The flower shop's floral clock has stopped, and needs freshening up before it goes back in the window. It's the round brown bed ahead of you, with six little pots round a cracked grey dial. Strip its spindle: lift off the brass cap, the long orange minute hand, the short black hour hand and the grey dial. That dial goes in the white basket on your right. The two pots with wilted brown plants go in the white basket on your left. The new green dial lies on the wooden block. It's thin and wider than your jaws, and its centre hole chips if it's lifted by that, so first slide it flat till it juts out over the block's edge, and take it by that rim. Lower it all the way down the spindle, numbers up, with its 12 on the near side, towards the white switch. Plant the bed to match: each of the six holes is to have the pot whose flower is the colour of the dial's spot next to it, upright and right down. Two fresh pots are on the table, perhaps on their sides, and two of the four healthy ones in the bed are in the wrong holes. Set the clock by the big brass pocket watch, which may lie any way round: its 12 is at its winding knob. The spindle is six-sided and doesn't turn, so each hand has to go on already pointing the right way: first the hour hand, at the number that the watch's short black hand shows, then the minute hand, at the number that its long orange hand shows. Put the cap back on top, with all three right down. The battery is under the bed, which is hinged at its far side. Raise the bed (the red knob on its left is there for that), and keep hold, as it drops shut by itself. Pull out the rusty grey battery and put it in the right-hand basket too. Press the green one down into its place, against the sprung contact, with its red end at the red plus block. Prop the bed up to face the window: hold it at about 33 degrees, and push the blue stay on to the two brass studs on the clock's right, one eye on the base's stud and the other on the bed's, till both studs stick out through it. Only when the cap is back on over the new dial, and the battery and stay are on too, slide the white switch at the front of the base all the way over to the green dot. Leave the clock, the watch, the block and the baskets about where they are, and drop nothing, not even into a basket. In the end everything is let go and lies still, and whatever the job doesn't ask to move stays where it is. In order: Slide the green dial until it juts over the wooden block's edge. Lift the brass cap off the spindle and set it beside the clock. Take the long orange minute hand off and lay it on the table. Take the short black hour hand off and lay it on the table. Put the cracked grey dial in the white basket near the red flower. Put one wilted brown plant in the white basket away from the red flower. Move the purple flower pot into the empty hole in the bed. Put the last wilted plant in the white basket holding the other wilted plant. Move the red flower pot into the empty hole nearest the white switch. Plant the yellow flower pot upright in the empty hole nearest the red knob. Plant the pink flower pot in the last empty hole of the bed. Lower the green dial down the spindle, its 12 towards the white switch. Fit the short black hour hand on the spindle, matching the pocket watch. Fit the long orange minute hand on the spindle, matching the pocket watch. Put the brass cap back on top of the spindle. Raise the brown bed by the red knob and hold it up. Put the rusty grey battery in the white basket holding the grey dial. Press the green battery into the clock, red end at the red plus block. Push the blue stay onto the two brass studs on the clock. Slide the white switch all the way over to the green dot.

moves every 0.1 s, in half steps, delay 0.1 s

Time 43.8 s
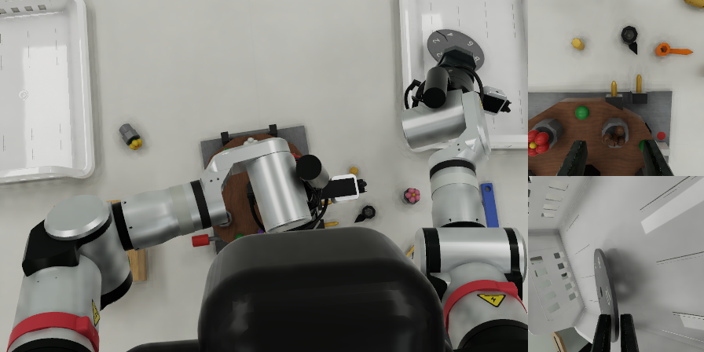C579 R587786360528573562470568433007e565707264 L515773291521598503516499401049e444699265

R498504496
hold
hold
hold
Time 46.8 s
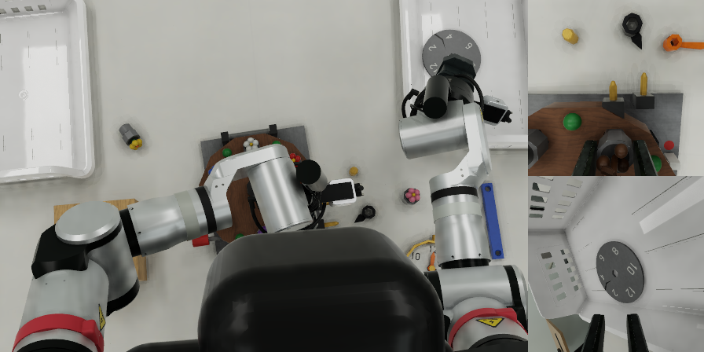C579 R584778353528573562470568433019e569714251 L515779291520598503516500401030e445701263

R459488462488482497500 L464430501502488500490
R435488440484472497506e530512452 L427428504504480502490
R418486425480466494506e534510451 L403424504504474502490
R419486419477462490507 L385434504504468504490
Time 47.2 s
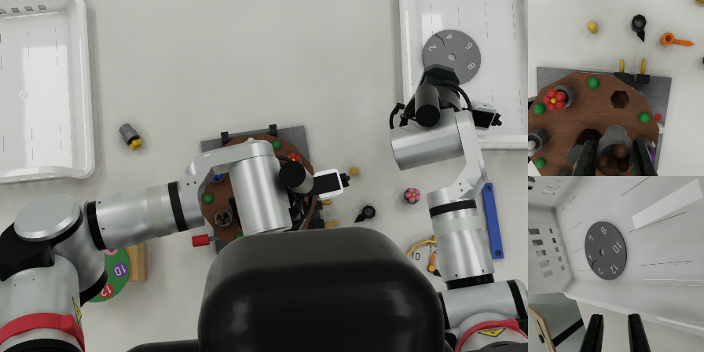C579 R573775345519579558483561423023e571716245 L504764291518598507528502404030e433697264

R414488420476460494505 L381440506504466504490
R411490420478460494507 L375454509504464504490
R413492418478462494505 L370464515505462506490
R409494418476462494506e509500493 L366474519505462506490
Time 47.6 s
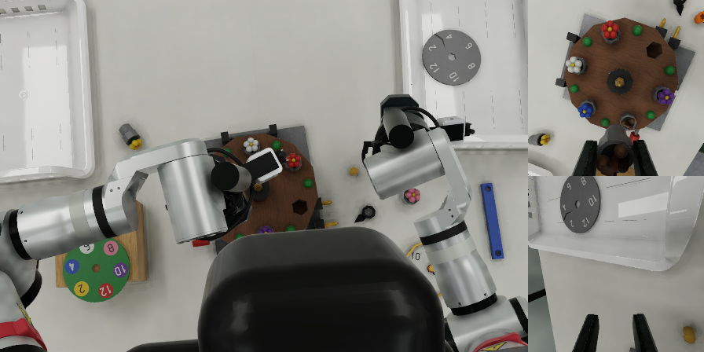C579 R554772328508587548510547412032e574717238 L480752293513598514551506414030e413690259

R409494420476460494500e504498504 L366480521503462506490
R410494424479460492506 L365492525503460506490
R408494424478462494505 L367498527505460506490
R402496421478460496506 L367508529503458506490
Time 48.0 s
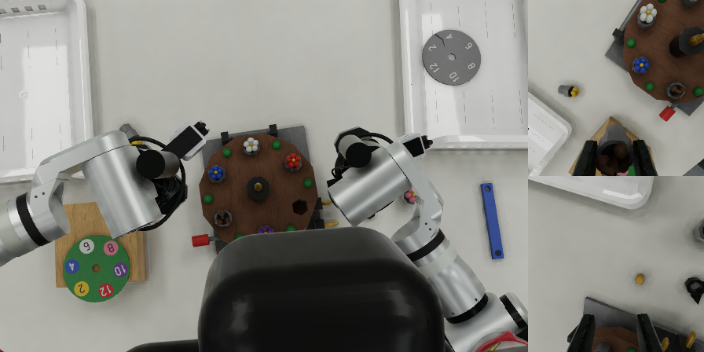C579 R536772310502595533538530412039e573717238 L453749298504598521573511432030e398682250

R404498424478460496500e476498528 L367514531503458506490
R404502424476460496500e473496536 L369524533503460506490
R410502428479460492500 L373530535503460506490e484498471
R412506428480462494500 L378542538503462506490e498512482
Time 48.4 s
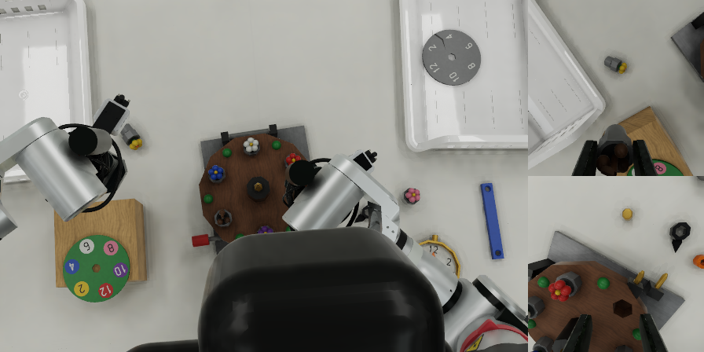C579 R519772295498599517560515421043e569717242 L429752304495597523587516454030e391677244

R412510428480462496500e453490536 L384550540504462504490
R431510444482470496500e464486541 L394564541504464504490
R451504466490478495500 L400570546504468504490
R475502484496490498500 L418576543504472502490
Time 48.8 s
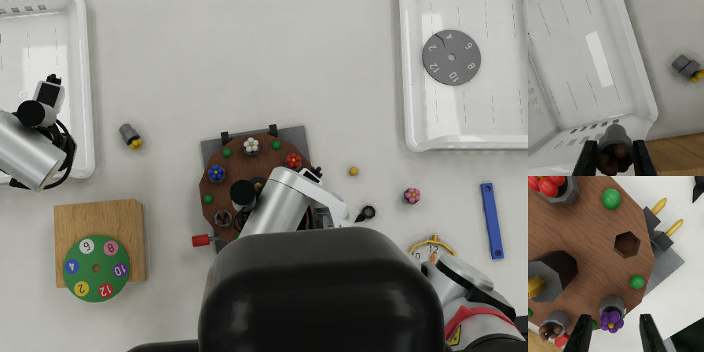C579 R501774279500600501580501439043e559716249 L401764315483596523596522482030e393682243

R488500495e504488526 L428576542504474502490
Re515486535 L460568527502484500490
R505498510 L483558517500492500490
R503500506 L493554509
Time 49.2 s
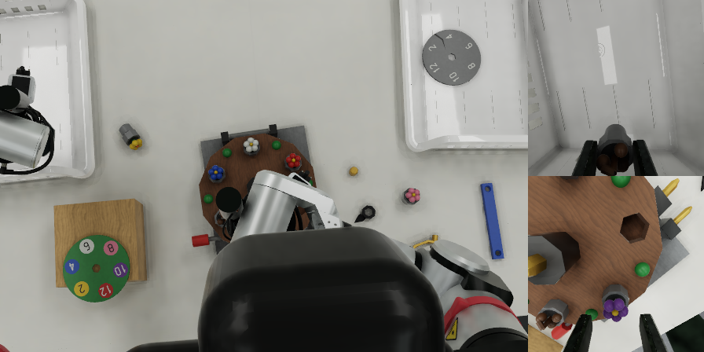C579 R499774277500600500581500442043e558714253 L388778321478595522597524497030e403689250

L499548508
Re513482533 L501536506
Re515478541 L504524504
R507498511 L504512502
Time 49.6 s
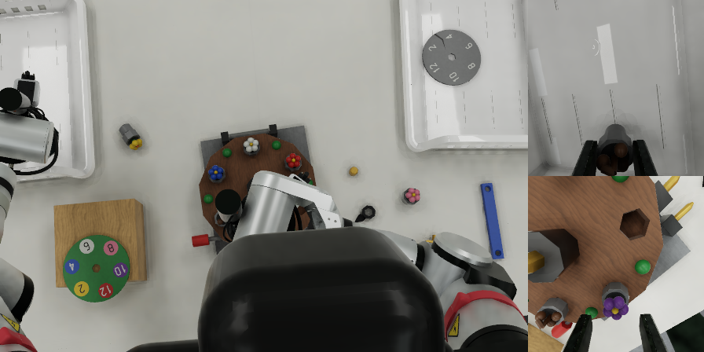C579 R498774277500600499581500442043e559713256 L387787323477595522597524498029e411693255

L504504502
hold
hold
hold
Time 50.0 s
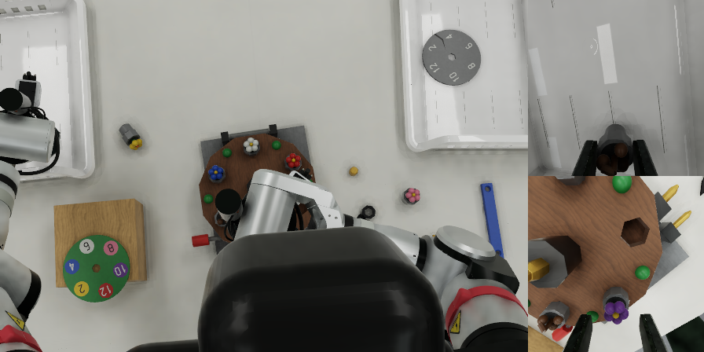C579 R499774278500600500581500442043e560712257 L387788323477595522597524498029e412693256

hold
hold
hold
hold
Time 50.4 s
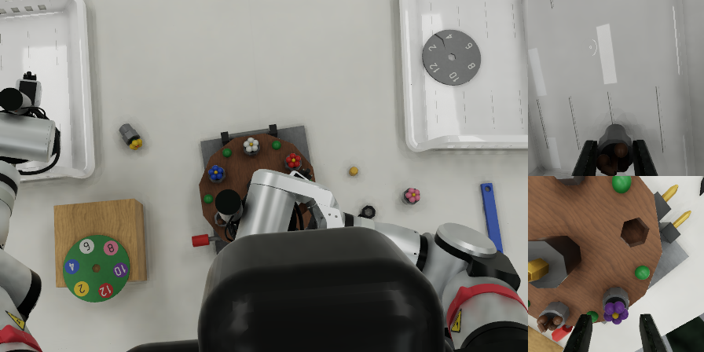C579 R499774278500600500581500442043e560711258 L387788323477595522597524498029e412693257

L500500500500500500514
L500500500500500500513
L500500500500500500510
hold
hold
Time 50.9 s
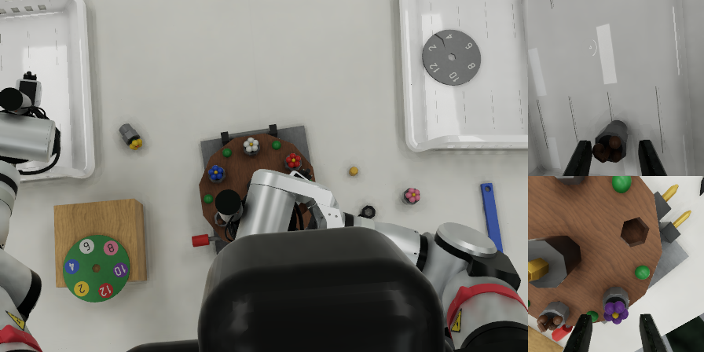C579 R499774278500600500581500442043e560711258 L387788323477595522597524498041e412693256

hold
R498518500 L502476498
R498536500 L504454494
R500540498 L497448490
R502538496e499496508 L495450490
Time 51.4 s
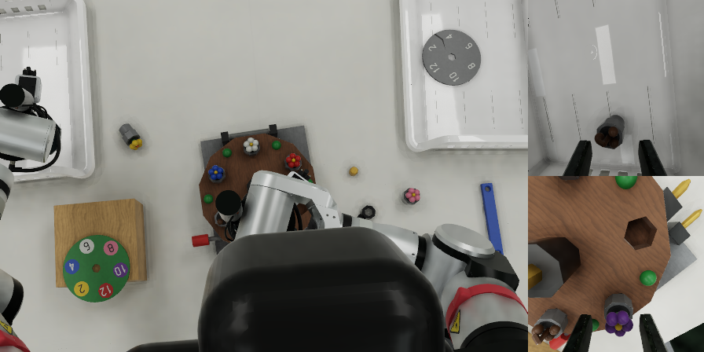C579 R498778278500600500581500442043e560711258 L389782323478595522597523498041e407691254

R502526496e501492514 L495470494
R506514504 L492492495
R502506502500500500460 L495502494
R500504500500500500460 L496502496
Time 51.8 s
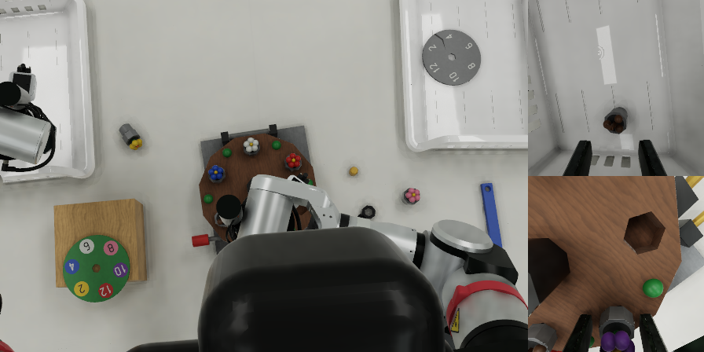C579 R498783278500600500581500442037e560711259 L389777322478595522597523498041e403689251

R500502500500500500471 L496502496
R500502500500500500471 L496500498
R500502500500500500471 L496500498
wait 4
R500480502 L525484490504506496500
R500458500 L550470478506510495500
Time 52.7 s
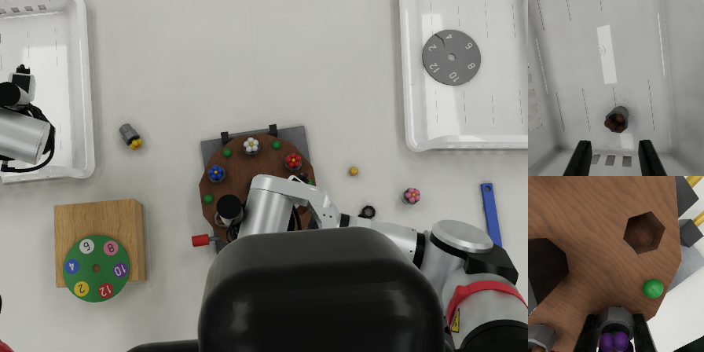C579 R498782278500600500581500442030e560711259 L390777322478595523597523497041e401688250

R513450513496508504490 L575456464507518491500
R528454526491516509490 L594448456509522489500
R558478551485532515490e571480514 L605454451511524487500
R579498563478542520490e586480505 L613462447511526487500
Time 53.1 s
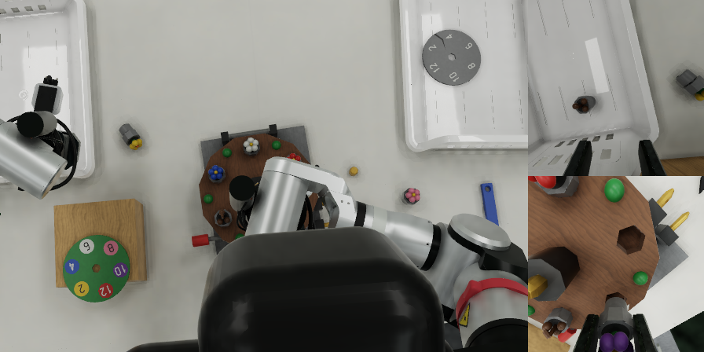C579 R500774280496600496578501438030e564709261 L404768316487595530598517489041e394685241

R579506561483538515490 L615470446513526485500
R561506543487528511490 L617476446513526485500
R531502519494514505490 L617484444511526485500
R513502507 L621488444511526485500
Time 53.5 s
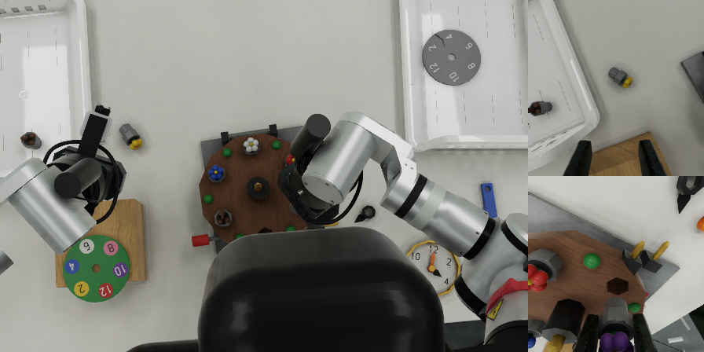C579 R514774291481597486560500420030e578706262 L431761304504591541595509470041e390684231

L625496443511526485500
L627502443512528483500
L623514444510526483500
L617522446509524485500e543562462
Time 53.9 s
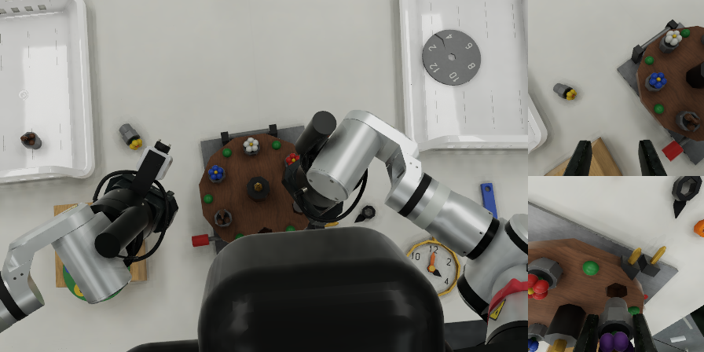C579 R515774291481597486559500419030e578706261 L455760293522585547588504452041e392691226

L594522456507518487500e539554465
L573520466503512488500
L536512483502506496500
L515504493
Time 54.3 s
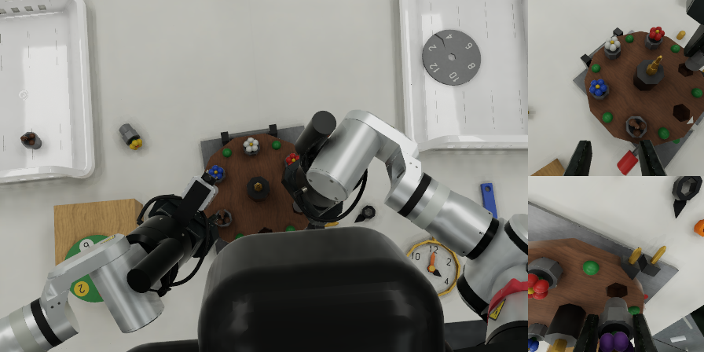C579 R515774292481597486559500419030e578706261 L472764286534581548582500442041e399699220

L504500498
L504500498
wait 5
R500508498502500498490
R498516498504500494490
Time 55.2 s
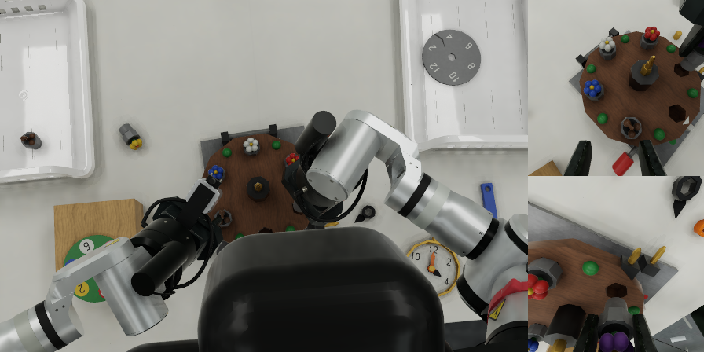C579 R515774292481597486559500419030e578706261 L473764285534581548581500442041e400700220

R496518496
R496516498
R498514500
R498512498
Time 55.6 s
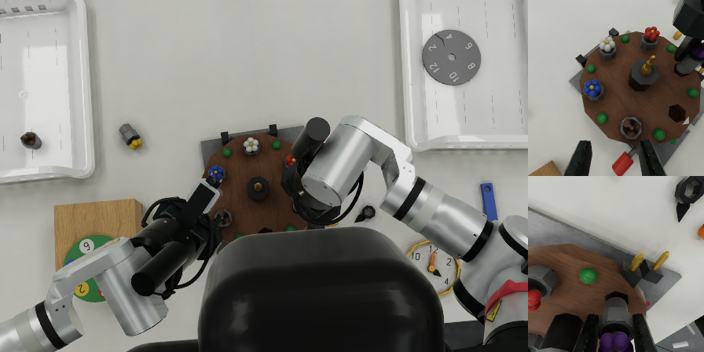C579 R515777292483598488558500419030e577707261 L473765285534581548581500442041e400700220

R502508500502498498490
R506504503
R500506500509500487490
R496508498518500475490
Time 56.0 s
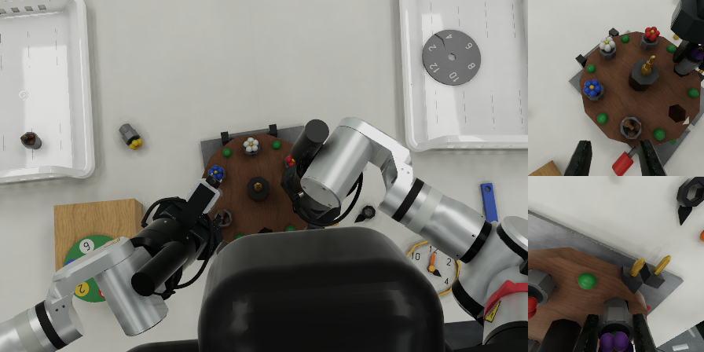C579 R515779292486598490558500419030e576707261 L473765285534581548581500442041e400700220

R494510496518496475490
R492512495516498477490
R494512497509500487490
R496512498
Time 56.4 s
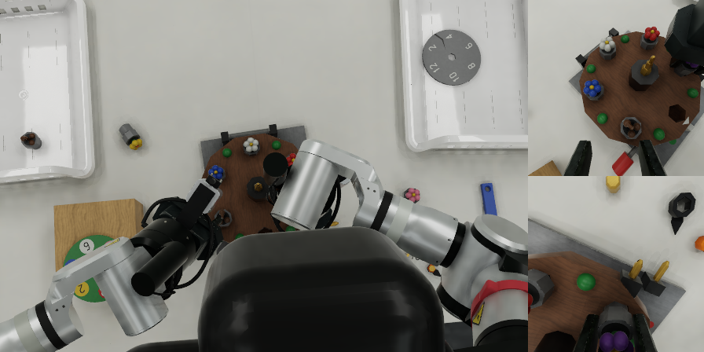C579 R514781291502600501558500419030e570709261 L473765285534581548581500442041e400700220

R498510500
R498508500
R498504500
hold
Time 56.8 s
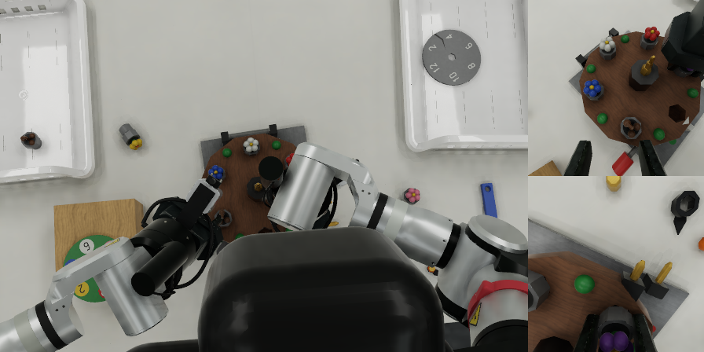C579 R514783291503600502558500419030e569709261 L473765285534581548581500442041e400700220

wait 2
R498502500500498500514
R498502500500498500512
R498502498500500500509
hold
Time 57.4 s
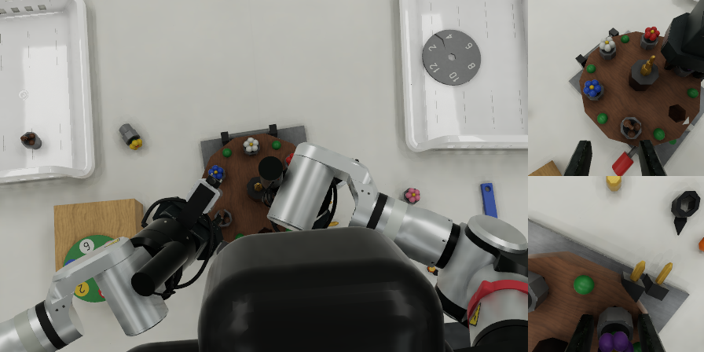C579 R514783291503600502559500419040e569709261 L473765285534581548581500442041e400700220

hold
hold
R500474500
R500450500
R495436530500516502500 L516516503
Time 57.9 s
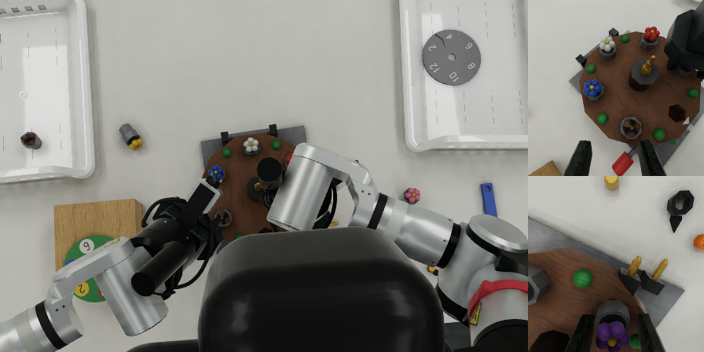C579 R514780290503600502559499419041e569708262 L473765285534581548581500442041e400701220

R493432556500532504500 L534532505
R487460583500548504505 L540534505
R484494595500558504505 L538530505
R486514573500544504500 L522516504
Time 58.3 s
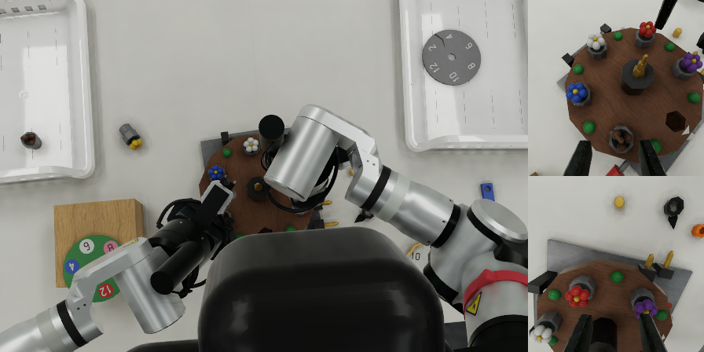C579 R513771303502600500534500406044e566705266 L479771286534581548582500442041e405705220

R490524549500528504500e470482524 L508504503
R496516522498516502500e487486517 L500500504
R501502508 L500498504
L500498504
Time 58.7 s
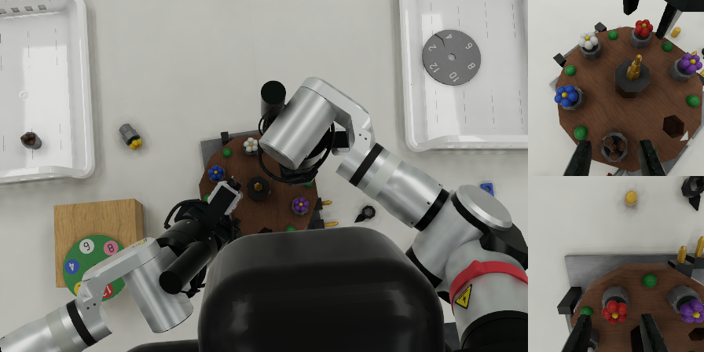C579 R511774311500600500516500401045e561703270 L480772286534581548582500442041e407707221

L500498504
hold
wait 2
L498518500
L498536500500502498500
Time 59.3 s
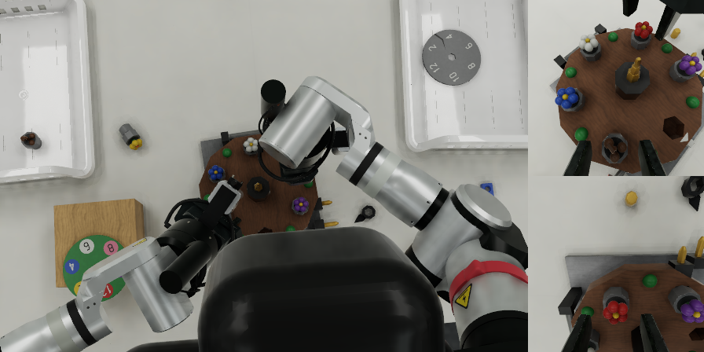C579 R511774311500600499516499401045e560703270 L480772286534581548581500442041e408707221

L500540498
L498536496
L502524496
L503516494
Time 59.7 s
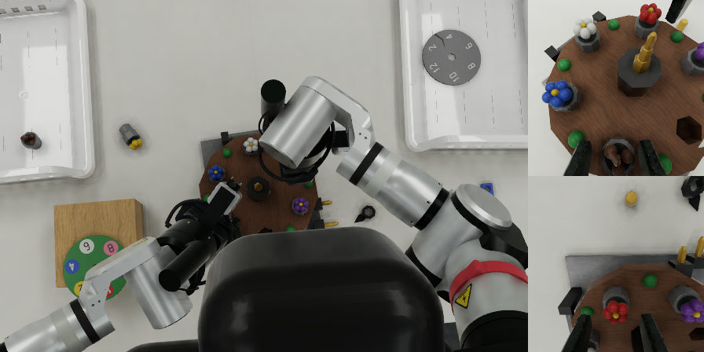C579 R511774311500600499516499401045e560703270 L480779287535580548581500441041e409708221

L502508496498500500460
L500504496498500500460
L500502498500500500471
L500502498500500500471
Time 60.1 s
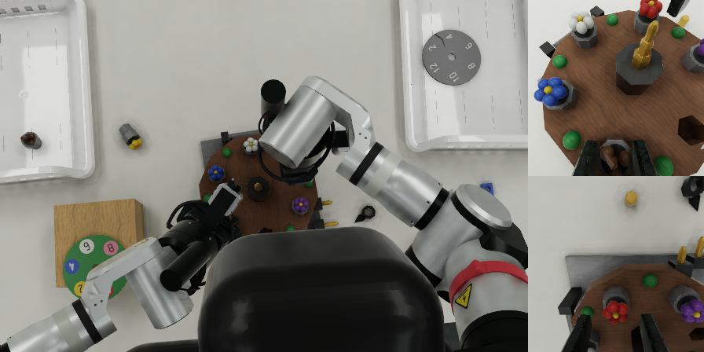C579 R511774311500600499516499401045e560703270 L480780286535580548581499441030e410708220

L500502498500498502471
hold
hold
hold
hold
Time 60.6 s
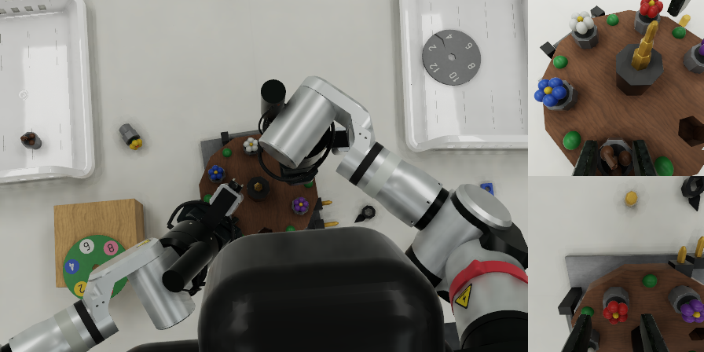C579 R511774311500600499516499401045e560703270 L480780286535580548581500442030e410708220

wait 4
L498480498
L498458498
L483448509500492498490
L468448519500486498490
L432464540500470498490
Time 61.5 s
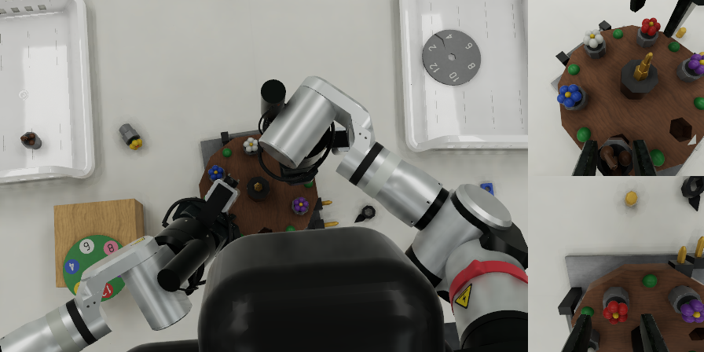C579 R511774311500600499516499401045e560703270 L478772287533581549583499445030e407707220

L405478556500456496490
L390490561500450498490
L390494561500450498490e504504482
L390498561500450496490e511510489
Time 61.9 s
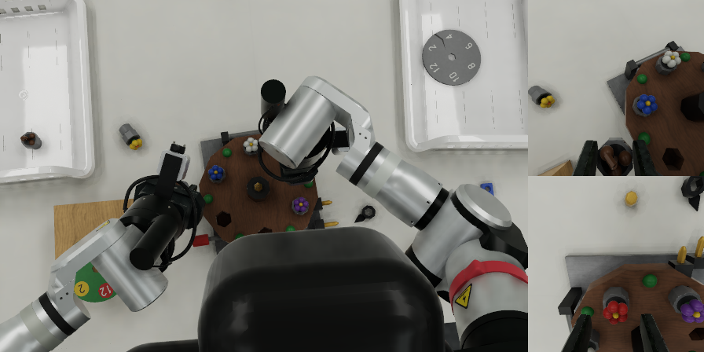C579 R511774311500600499516499401045e560703270 L459768299518580557596497473030e404705218

L394502561501448494490
L392506561500448496490
L396504565500450496490
L396506565500450496490
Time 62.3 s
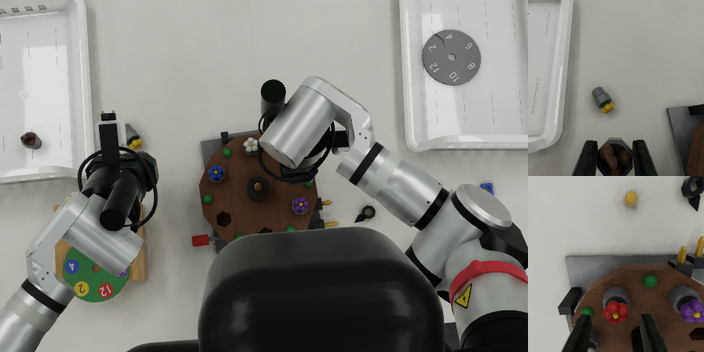C579 R511774311500600499516499401045e560703270 L436769312498580560599494511030e407707219

L398508566502450496490
L398514566502450496490
L398516566500450496490
L410524561500456496490
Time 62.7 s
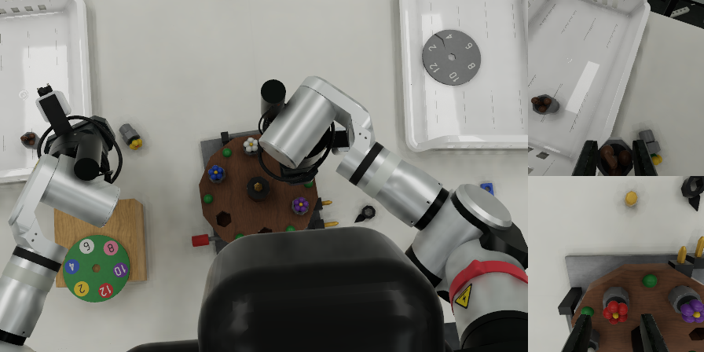C579 R511774311500600499516499401045e560703270 L414772325478580556588491547029e412708229

L423532558502462496490
L452540540502478498490
L476540528500490500490
L490542517
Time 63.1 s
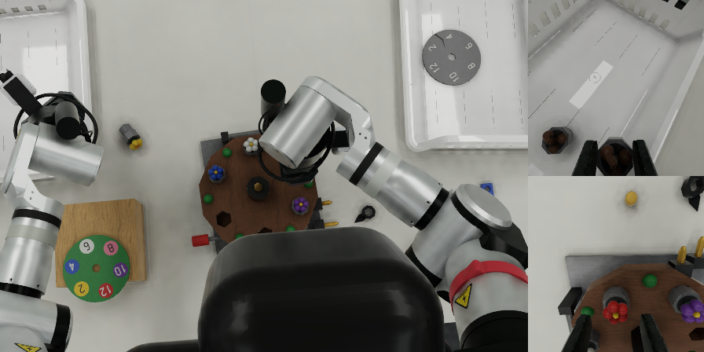C579 R511774311500600499516499401045e560703270 L399780334467580550575490565029e418707242

L497540514
L499530510
L499520506
L501508506
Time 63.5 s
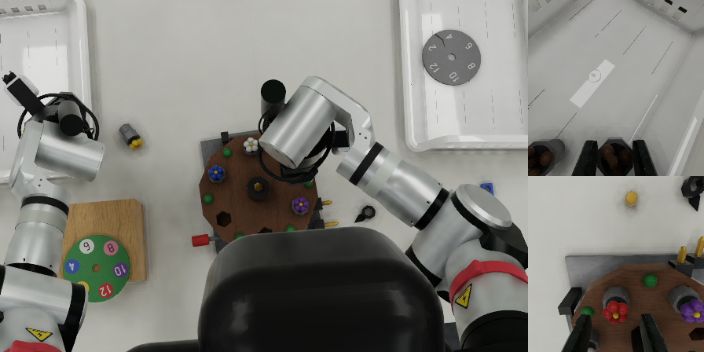C579 R511774311500600499516499401045e560703270 L398787336467580549574490566029e423706249

L504502502
L504498502
hold
hold
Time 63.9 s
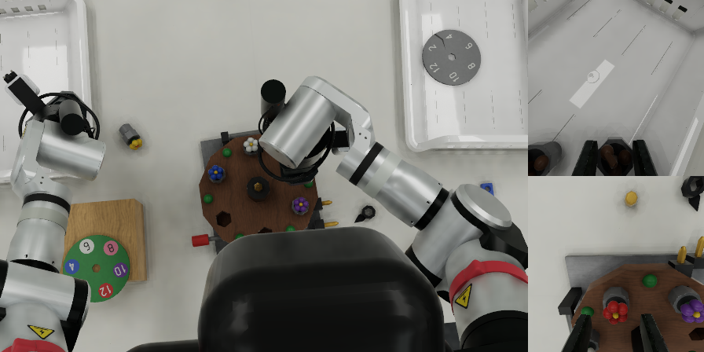C579 R511774311500600499516499401045e560703270 L398788337467580550574490566029e424706250

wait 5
L500502500500500500514
L500500500500500500513
L500500500500500500510
hold
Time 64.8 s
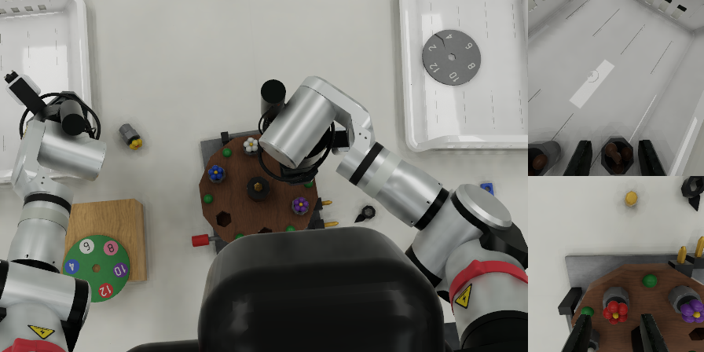C579 R511774311500600499516499401045e560703270 L398788337467580550574490566040e424706250

hold
hold
R500518500 L503478494
R498534500 L505456490
R498538498 L503448488
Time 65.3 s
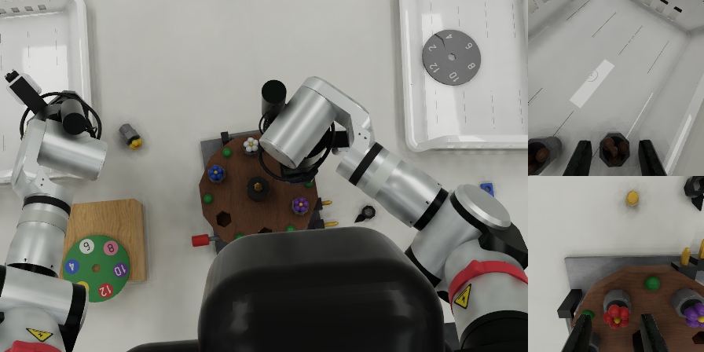C579 R511776312500600500516500401045e560703270 L399785336467580549575490566041e422706248

R498536496 L503452486
R500526496 L501472492
R498516496 L496492496
R498508498500498500460 L496500498
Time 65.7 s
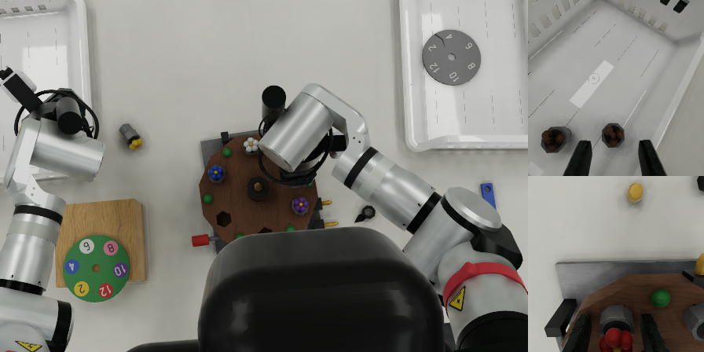C579 R511782312500600499516499401045e558704269 L400777334467580550575490566041e418707242

R498504498500498500460 L496500498
R498502500500500500470
R498502500500500500471
R500502500500500500471
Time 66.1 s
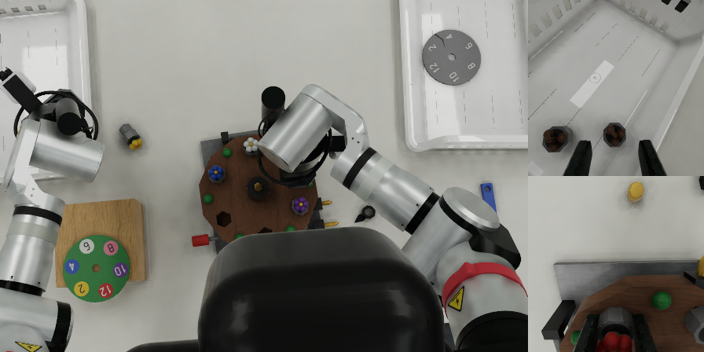C579 R511783312500600499516499401030e557704269 L400777334467580550575490566041e418707242

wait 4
R500482500 L521500492
R500462500 L542502483498502502500
R496444496 L574508474496506506506
R495438490502498504490 L591508468495506508506
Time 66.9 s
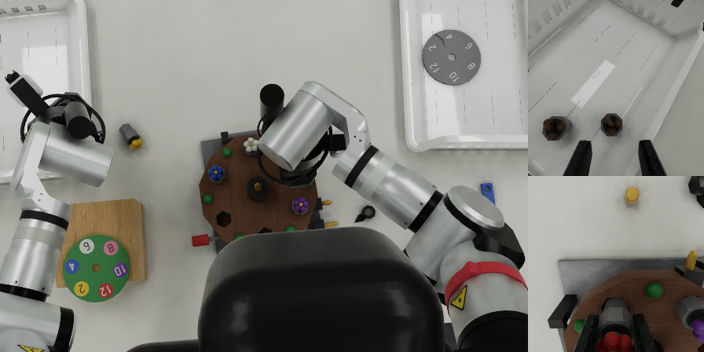C579 R511778311501600499516499401030e559703270 L405777332466580549575492566042e419709240

R483436458499494512490 L597510466496508506506
R478438430497494516490 L591508466494508503500
R470466407496492520490 L573506472496504502500
R465490397496490522490e543520464 L556504483498504502500
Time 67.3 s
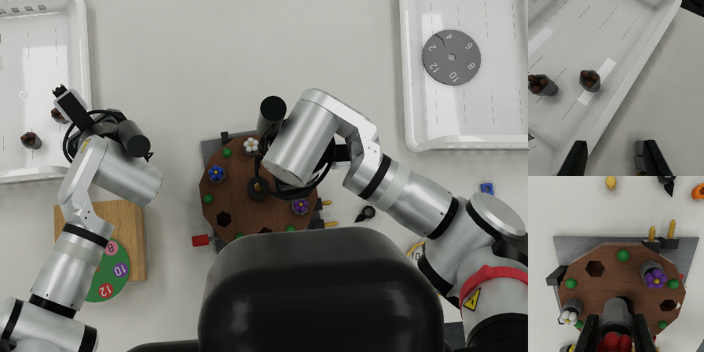C579 R506765301492600498520500402030e566705267 L422778325464580547578498563049e425713236

R471524399494490520490e535520461 L529504490
R477546414495490516490 L512502497
R486550435495494510490
R488542455497496508490
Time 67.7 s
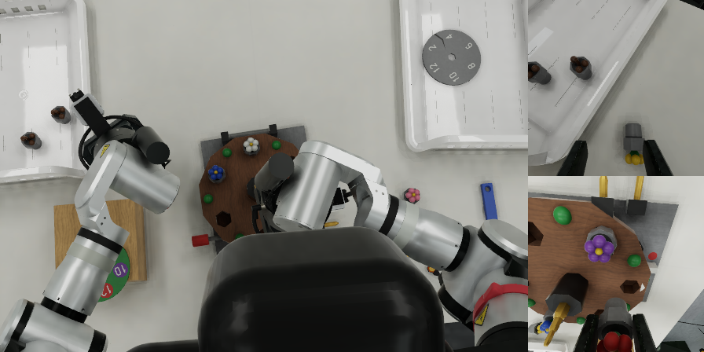C579 R500770283479598494526500403030e572709259 L427779323464581547579499561049e428714235

R494522479
R499508490
hold
hold
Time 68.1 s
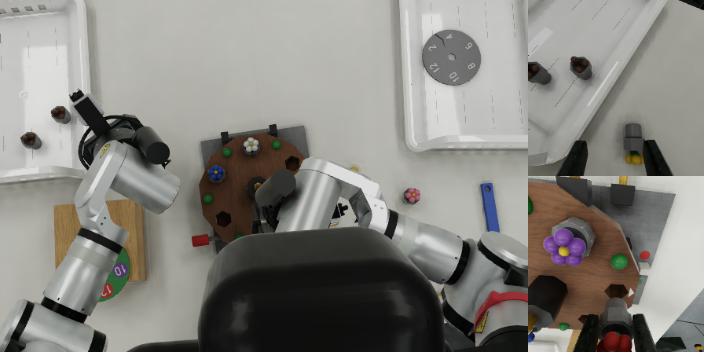C579 R499774279477597493527500404030e573711256 L427779323464580547579499562049e428714235

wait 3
R498508500500500496490
R498516500503498494490
R498510500
R498510502
R500514502
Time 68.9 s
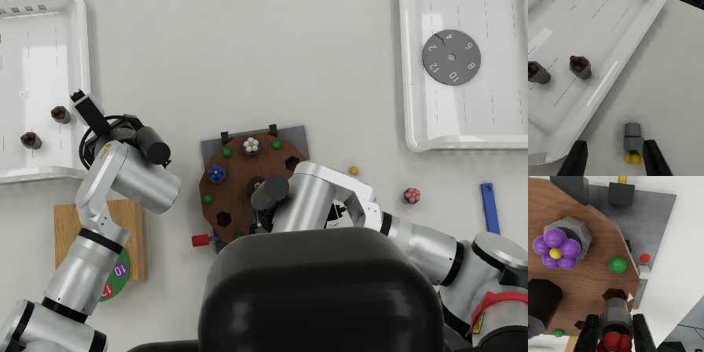C579 R499776278479598494528500404030e571712255 L427779323464580547579499561049e428714235

R502514502
R500510500
R504506500500500498490
R506504501500500496490
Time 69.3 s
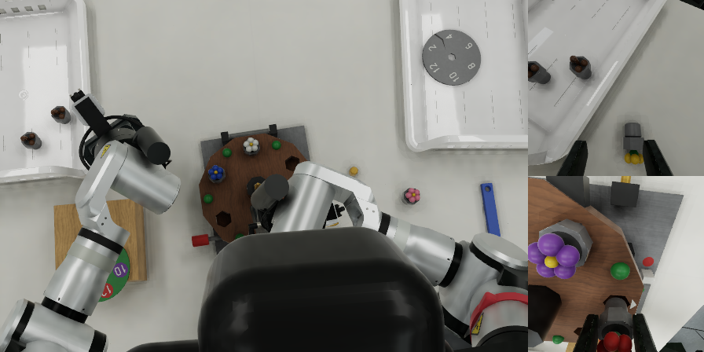C579 R499778278479598494528500404030e570712255 L427779323464580547579499561049e428714235

R504508500504502482490
R496508500509500471490
R492510499509498471490
R492512499508500473490
